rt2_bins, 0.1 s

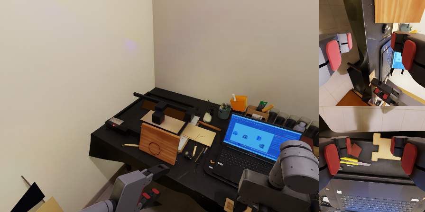R 396 -392 36, 1 -9 -100, 48 88 -7, 106. L 529 1 101, 61 -55 -57, 43 -38 82, 106. Base. Camera 130 1 802, 83 0 -56, 0 -100 -1

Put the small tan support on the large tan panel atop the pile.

0 126 130 128 129 128 128 0 128 128 128 128 128 128 0 128 128 128
